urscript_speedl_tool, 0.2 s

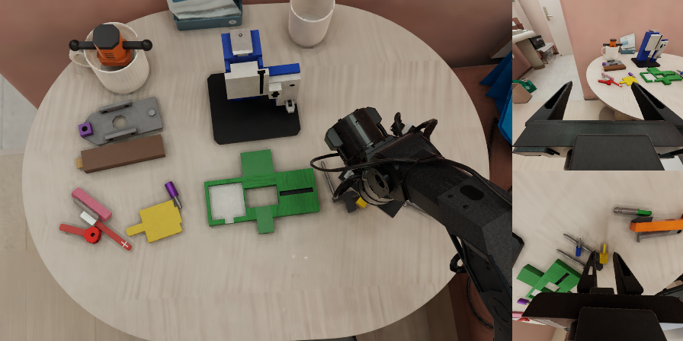R 188 873 202, 10 99 14, 78 1 -62, 25. L -301 742 -56, -6 9 99, 100 1 6, 101. Camera 910, 0 97 26, 100 0 0

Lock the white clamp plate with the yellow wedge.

speedl(in_tool([0.003, -0.003, 0.054, 0.00, 0.00, 0.00]), a=5) # right
rq_move(193) # right
speedl(in_tool([0.000, 0.000, 0.000, 0.00, 0.00, 0.00]), a=5) # left
rq_move(0) # left
